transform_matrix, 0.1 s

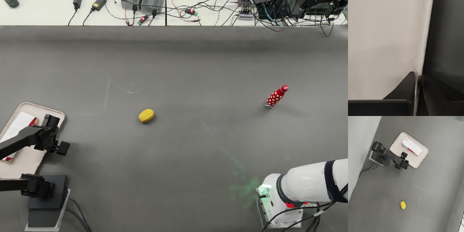R 202 39 27, 8 40 -91, -19 -89 -41, 5. Camera -71 -558 1032, 40 -1 -92, -1 -100 1
matrix: 0.978 -0.190 0.084 0.202 -0.208 -0.891 0.403 0.039 -0.002 -0.412 -0.911 0.027; gripper: 0.005

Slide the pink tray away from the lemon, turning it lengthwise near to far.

matrix: 0.989 -0.140 0.057 0.201 -0.151 -0.898 0.413 0.044 -0.006 -0.417 -0.909 0.026; gripper: 0.000
